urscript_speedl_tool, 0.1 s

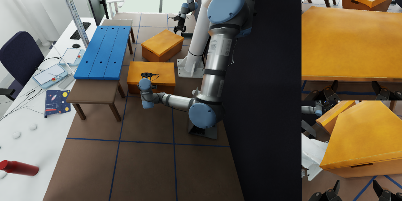R 318 892 1495, -20 73 -65, -67 39 64, 87. L -16 916 752, 6 82 57, 100 -5 -4, 88. Camera 1013, 1 83 56, 100 -1 0

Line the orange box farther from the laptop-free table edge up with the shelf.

speedl(in_tool([0.000, 0.000, 0.000, 0.00, 0.00, 0.00]), a=5) # right
rq_move(1) # right
speedl(in_tool([0.004, -0.002, -0.002, 0.00, 0.00, 0.00]), a=5) # left
rq_move(0) # left
